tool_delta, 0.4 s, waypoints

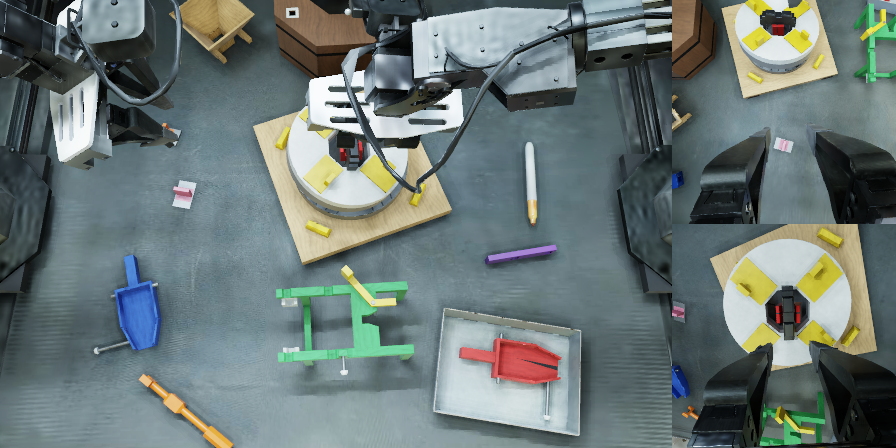R 27 584 303, -21 96 20, 98 20 7, 33. L -176 518 292, 57 81 8, 15 0 -99, 32. Camera 722, 0 94 33, 100 0 0

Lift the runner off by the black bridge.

R497500539500501498499 L499499503500499499501
